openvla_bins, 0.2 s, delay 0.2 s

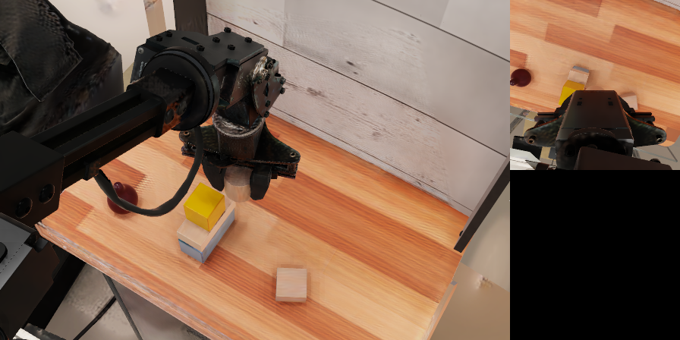R -13 7 595, 0 49 87, 97 21 -12, 29. Camera 631, 0 -50 -86

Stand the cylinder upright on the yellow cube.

122 130 129 128 126 126 81
